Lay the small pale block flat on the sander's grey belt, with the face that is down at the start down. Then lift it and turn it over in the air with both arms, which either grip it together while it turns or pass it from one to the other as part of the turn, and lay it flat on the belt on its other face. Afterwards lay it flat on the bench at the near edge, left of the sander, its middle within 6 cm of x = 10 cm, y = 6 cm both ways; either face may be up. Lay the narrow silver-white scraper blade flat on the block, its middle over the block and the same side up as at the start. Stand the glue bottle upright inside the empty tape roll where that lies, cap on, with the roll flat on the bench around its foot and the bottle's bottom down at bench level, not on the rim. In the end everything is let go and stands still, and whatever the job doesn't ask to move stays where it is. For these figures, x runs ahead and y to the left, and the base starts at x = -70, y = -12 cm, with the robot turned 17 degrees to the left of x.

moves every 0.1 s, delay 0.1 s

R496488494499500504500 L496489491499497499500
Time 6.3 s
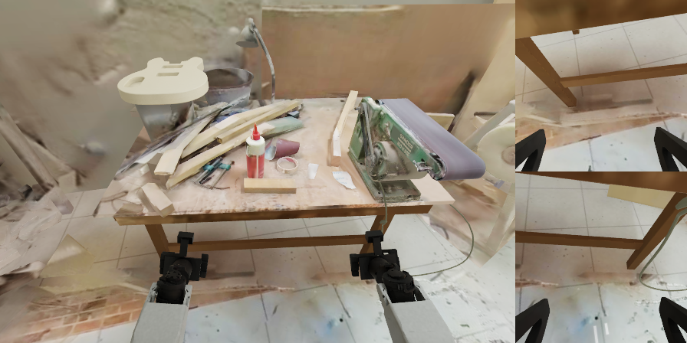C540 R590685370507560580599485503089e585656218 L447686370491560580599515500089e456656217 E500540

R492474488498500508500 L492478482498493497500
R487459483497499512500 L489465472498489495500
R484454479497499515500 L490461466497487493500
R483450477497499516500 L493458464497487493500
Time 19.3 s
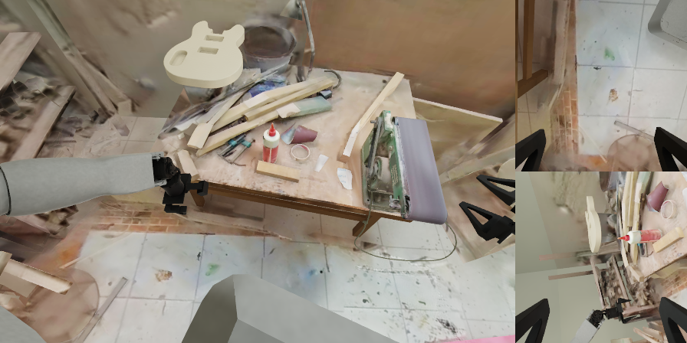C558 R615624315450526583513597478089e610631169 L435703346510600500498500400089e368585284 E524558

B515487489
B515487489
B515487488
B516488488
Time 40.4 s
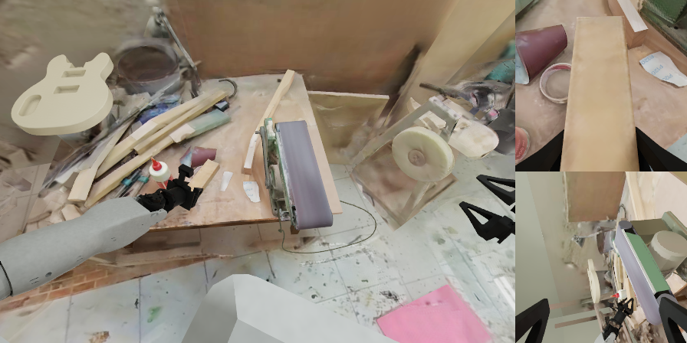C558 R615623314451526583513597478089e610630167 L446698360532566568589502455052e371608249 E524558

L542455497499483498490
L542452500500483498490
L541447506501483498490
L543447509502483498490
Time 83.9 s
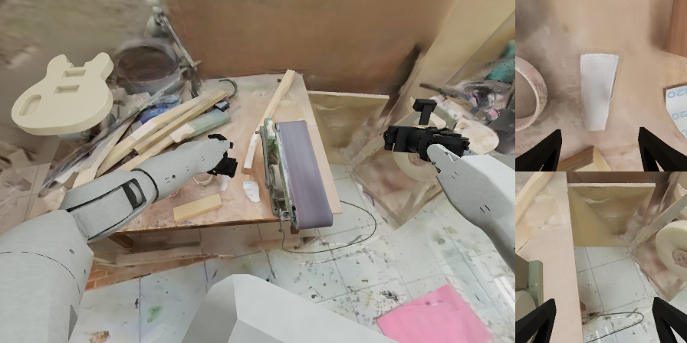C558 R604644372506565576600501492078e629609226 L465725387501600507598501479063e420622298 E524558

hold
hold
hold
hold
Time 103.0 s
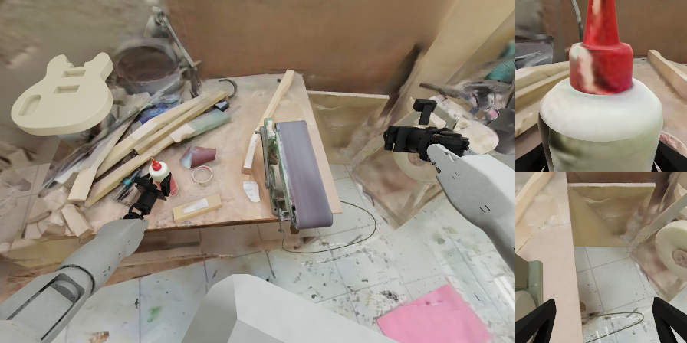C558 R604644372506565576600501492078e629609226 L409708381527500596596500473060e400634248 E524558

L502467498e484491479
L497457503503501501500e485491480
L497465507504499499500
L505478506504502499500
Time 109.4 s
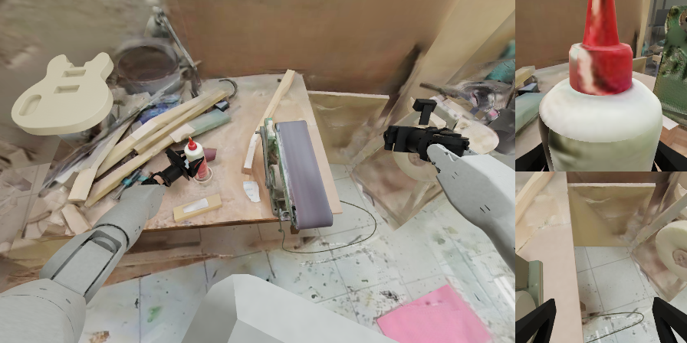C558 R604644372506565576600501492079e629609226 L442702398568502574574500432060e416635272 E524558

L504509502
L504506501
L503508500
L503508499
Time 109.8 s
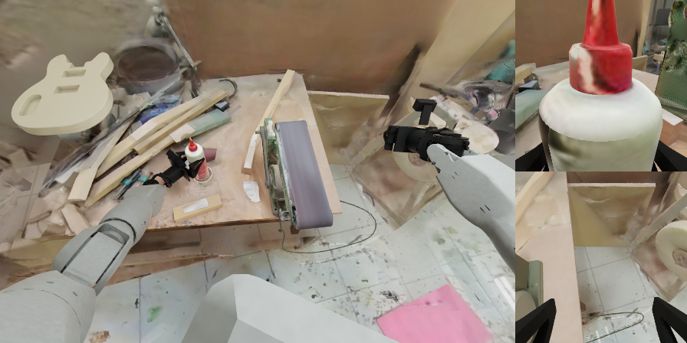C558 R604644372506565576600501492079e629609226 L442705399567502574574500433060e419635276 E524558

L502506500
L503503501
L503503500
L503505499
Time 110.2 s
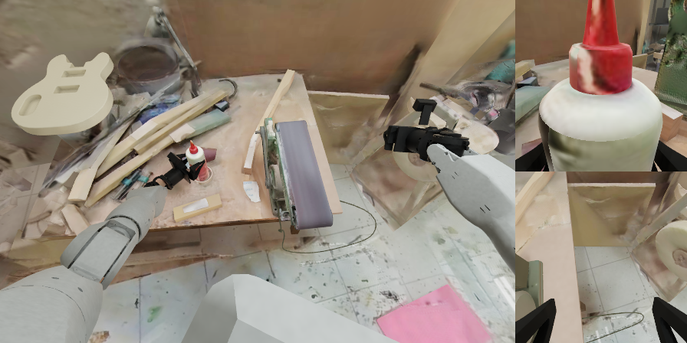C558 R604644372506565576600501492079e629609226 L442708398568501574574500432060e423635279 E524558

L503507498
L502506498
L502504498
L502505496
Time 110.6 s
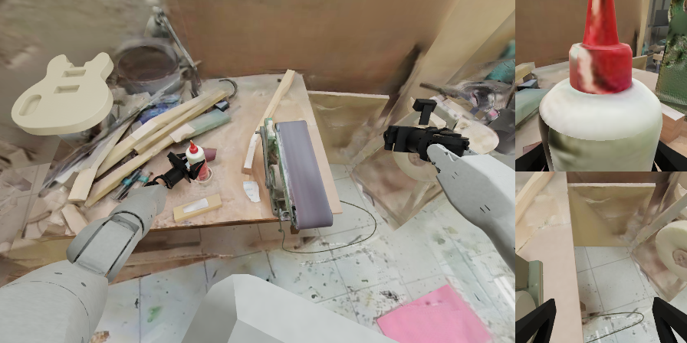C558 R604644372506565576600501492079e629609226 L442708399568500573573501432060e425634282 E524558

L502506496
L502505496
L502505496
L502505496
L502504496
L502503497
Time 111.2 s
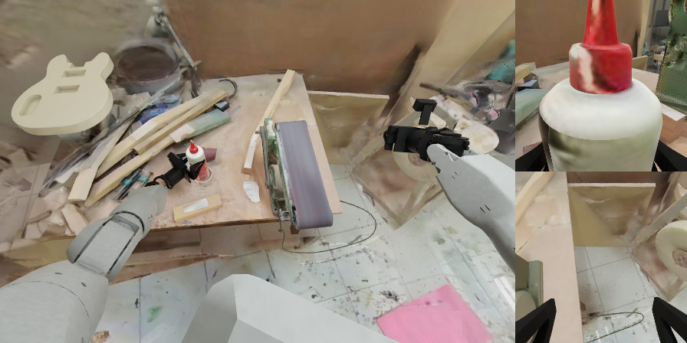C558 R604644372506565576600501492079e629609226 L442708399567500574574501433060e425634282 E524558

L501502498
hold
L500501498
L500501498
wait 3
L500499499500500501530
L501499500500500501530
L500497500501500500519
L499496501
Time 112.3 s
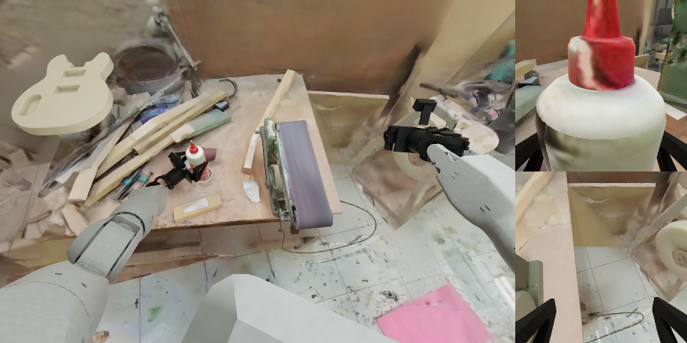C558 R604644372506565576600501492079e629609226 L442709399567501574574500433087e425634282 E524558

L498496501
L498496501
L499496501
L492497492
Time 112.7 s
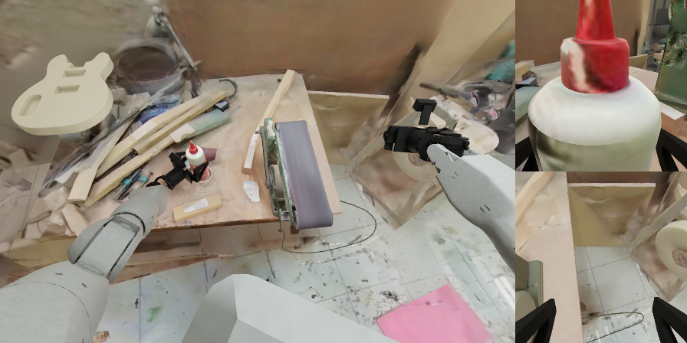C558 R604644372506565576600501492079e629609226 L443709399567501574574500433088e425635281 E524558

L484497484
L475498473
L468498470
L473496474
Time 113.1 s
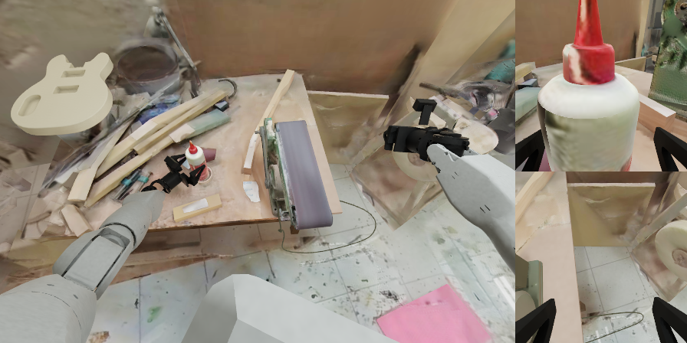C558 R604644372506565576600501492079e629609226 L440707395567499574574500433088e420636274 E524558

L476492475
L478488476e478499466
L480485479e482499469
L488493485
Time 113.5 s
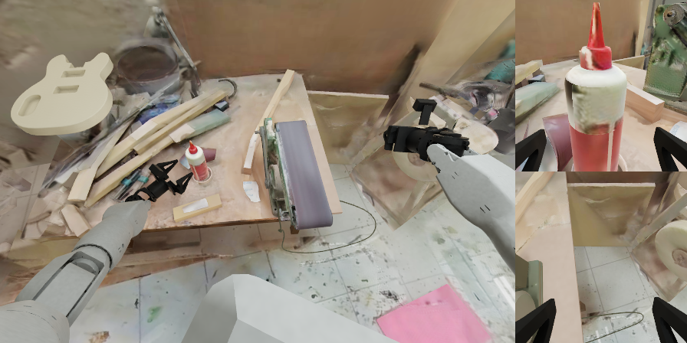C558 R604644372506565576600501492079e629609226 L430705384567500574574500433088e409636261 E524558

L488490478
L480479472
L482482479
L484494486e488494484
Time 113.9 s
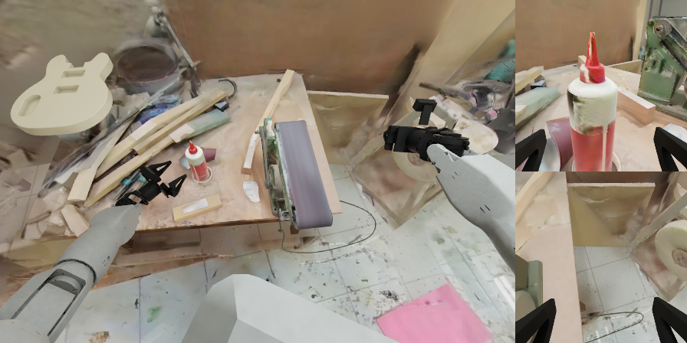C558 R604644372506565576600501492079e629609226 L424698377568499574574500432088e402635251 E524558

L495499495
L504497501
L506496502
L504497501
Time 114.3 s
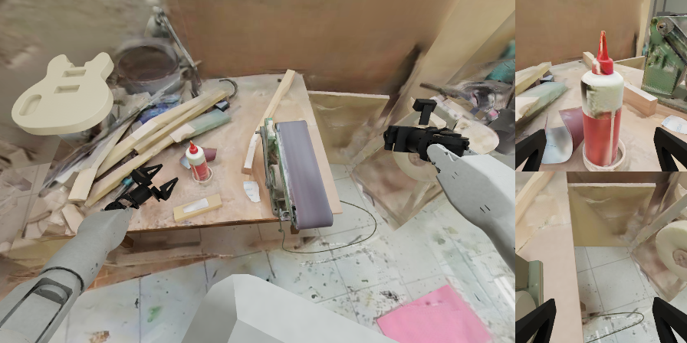C558 R604644372506565576600501492079e629609226 L419698375567501575575500433088e399634247 E524558

L503499500
L502499500
hold
hold
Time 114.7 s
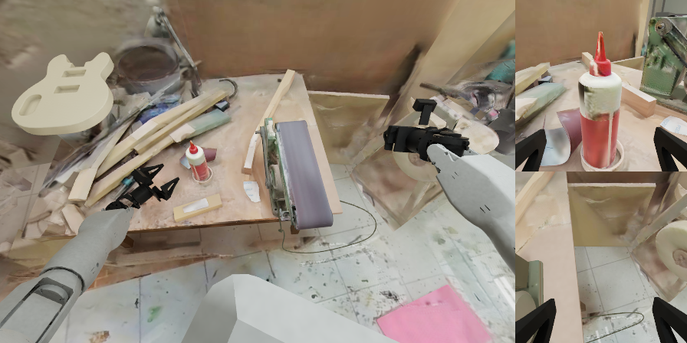C558 R604644372506565576600501492079e629609226 L420698375567501574574500433088e399634247 E524558

hold
L500498501
hold
hold
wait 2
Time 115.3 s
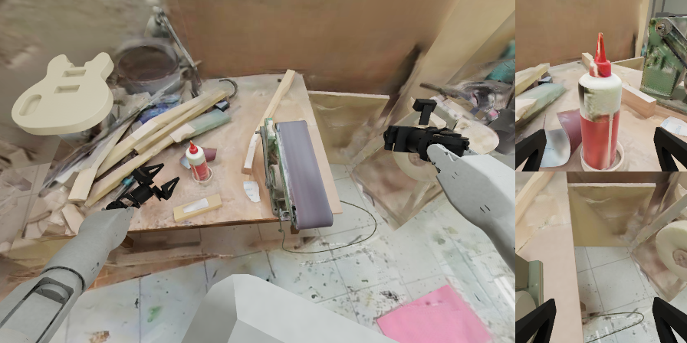C558 R604644372506565576600501492079e629609226 L420697375567501574574500433088e399634247 E524558

hold
hold
hold
hold
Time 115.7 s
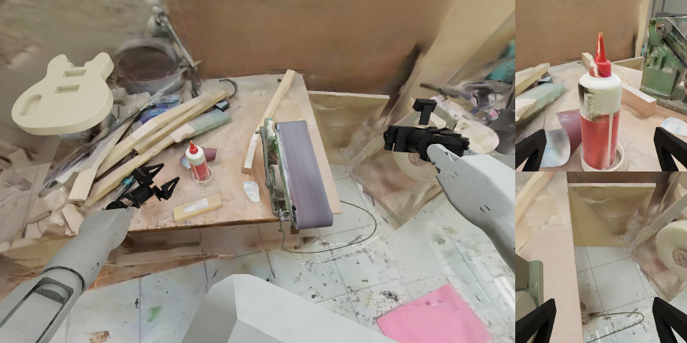C558 R604644372506565576600501492079e629609226 L420697375567501574574500433088e399634247 E524558

hold
hold
hold
hold
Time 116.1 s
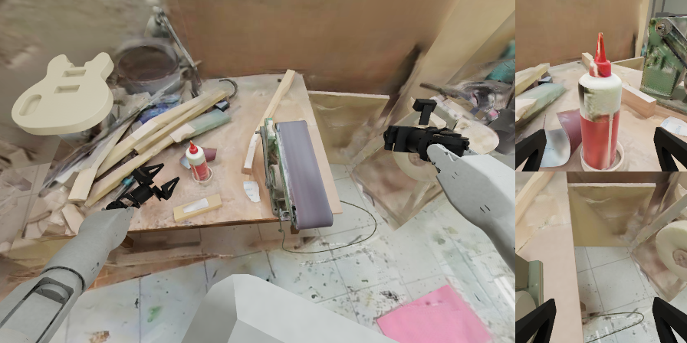C558 R604644372506565576600501492079e629609226 L420697375567501574574500433088e399634247 E524558

hold
hold
hold
hold
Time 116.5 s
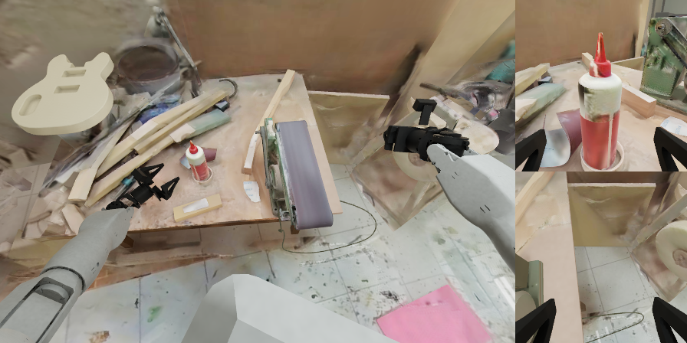C558 R604644372506565576600501492079e629609226 L420697375567501574574500433088e399634247 E524558

done
